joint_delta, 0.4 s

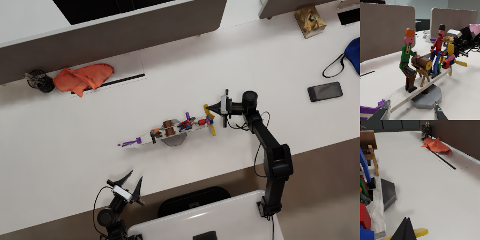R joints -4 124 75 20 -71 -29, 494 -164 110, 32 93 -18, 94 -33 0, 0. L joints 8 53 15 37 55 3, 285 204 209, 69 -72 -3, -72 -69 1, 43. Camera 277 27 1353, 16 -4 -99, -26 -97 0

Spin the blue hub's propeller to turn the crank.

R502516504518505509501 L500500500500500500501
